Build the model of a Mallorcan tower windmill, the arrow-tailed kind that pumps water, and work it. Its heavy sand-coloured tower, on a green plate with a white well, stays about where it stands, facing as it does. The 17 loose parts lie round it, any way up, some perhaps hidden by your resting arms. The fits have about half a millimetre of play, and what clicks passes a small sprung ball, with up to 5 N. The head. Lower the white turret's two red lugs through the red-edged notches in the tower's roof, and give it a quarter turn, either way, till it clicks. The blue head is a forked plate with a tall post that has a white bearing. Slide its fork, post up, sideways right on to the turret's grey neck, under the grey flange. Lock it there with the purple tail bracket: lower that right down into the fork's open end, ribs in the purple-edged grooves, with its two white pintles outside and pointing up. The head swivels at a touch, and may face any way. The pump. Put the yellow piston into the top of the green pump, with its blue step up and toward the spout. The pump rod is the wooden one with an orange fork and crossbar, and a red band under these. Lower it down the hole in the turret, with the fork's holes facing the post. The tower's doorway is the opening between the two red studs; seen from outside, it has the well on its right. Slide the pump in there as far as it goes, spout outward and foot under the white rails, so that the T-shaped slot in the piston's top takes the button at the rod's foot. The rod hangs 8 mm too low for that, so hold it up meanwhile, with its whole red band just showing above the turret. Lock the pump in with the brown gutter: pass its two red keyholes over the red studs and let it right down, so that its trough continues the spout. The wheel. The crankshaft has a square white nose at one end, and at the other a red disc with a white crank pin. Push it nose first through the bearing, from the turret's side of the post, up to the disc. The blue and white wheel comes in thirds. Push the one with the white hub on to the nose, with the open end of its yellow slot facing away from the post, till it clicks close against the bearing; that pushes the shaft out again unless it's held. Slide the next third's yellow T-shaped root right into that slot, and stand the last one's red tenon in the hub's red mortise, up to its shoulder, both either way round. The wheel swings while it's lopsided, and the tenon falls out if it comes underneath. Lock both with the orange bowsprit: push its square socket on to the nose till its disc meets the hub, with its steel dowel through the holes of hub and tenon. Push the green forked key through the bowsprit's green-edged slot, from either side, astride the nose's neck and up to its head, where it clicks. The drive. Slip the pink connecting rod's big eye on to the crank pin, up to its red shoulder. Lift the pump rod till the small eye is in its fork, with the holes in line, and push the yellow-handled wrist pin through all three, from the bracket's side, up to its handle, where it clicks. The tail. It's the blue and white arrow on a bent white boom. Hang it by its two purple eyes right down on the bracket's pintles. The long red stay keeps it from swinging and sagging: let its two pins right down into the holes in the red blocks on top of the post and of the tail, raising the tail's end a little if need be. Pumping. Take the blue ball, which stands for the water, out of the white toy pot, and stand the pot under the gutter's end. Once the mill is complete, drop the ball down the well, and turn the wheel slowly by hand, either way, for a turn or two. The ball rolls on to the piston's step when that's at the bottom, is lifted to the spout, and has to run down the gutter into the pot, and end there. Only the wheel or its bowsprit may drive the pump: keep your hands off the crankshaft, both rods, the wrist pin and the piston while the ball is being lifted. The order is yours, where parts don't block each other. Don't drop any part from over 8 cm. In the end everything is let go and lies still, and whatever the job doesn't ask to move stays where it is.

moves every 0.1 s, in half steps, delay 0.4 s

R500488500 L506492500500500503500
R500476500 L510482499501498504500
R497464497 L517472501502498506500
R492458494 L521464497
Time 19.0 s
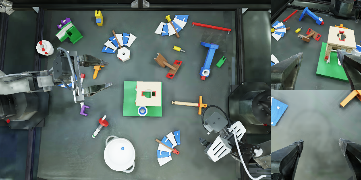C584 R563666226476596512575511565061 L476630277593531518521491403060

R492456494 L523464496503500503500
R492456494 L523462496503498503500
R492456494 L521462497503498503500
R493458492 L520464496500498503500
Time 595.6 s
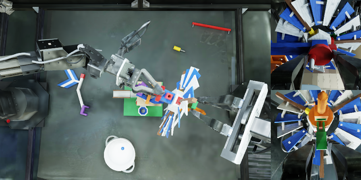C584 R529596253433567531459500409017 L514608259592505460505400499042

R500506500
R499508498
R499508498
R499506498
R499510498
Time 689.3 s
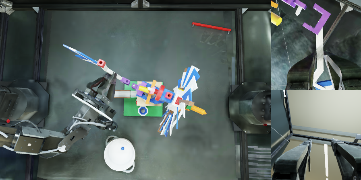C584 R556485260524403501403476505032 L481619275552522582423554534011

R485506471521506497500
R477510470523504496500
R471514472522504494500
R471516472522504494500
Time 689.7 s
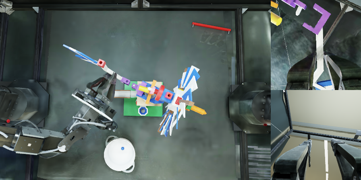C584 R556485257523403495403476505032 L481619275552522582423554534011

R472516474522506494500
R472516474520504493500
R469520477520504493500
R468520478521504490500
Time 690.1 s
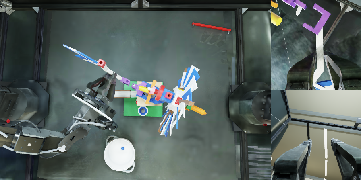C584 R554486251521405479403477504032 L481619275552522582423554534011

R469520479522504492500
R475516487513504494500
R474518488513504494500
R473520487515504493500
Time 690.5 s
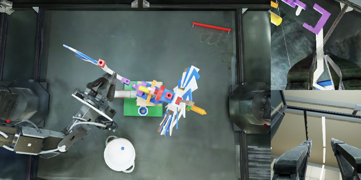C584 R550489246517408466402480504032 L481619275552522582423554534011

R467524486516504491500
R468524485516504491500
R474520488513502494500
R475520490515502493500
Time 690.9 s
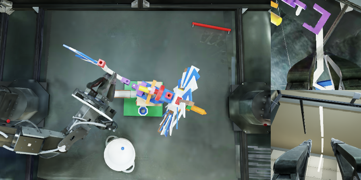C584 R548491243514411457402483504032 L481619275552522582423554534011

R472522490515502493500
R468526491516504491500
R468528491516504491500
R472524492513504491500
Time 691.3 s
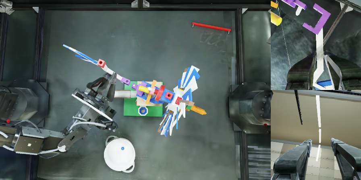C584 R544494240509415448401486505032 L481619275552522582423554534011

R472524495512504489500
R472526495512504489500
R469528495515504490500
R468530496515502490500
